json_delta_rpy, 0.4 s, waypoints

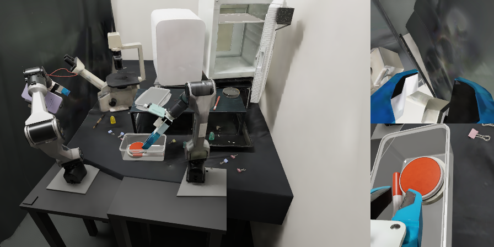R 114 -33 56, -23 68 -70, 96 5 -27, 23. L 310 408 241, 74 30 -60, 4 87 49, 43. Camera -714 -240 786, 81 2 -58, 3 -100 1

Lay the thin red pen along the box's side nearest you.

{"right": {"position": {"x": 1.0, "y": -0.7, "z": 30.6}, "rotation": {"roll": -2.5, "pitch": -4.6, "yaw": -3.3}}, "left": {"position": {"x": 0.1, "y": 0.2, "z": -0.1}, "rotation": {"roll": 0.1, "pitch": 0.0, "yaw": 0.0}, "grip": 0.31}}
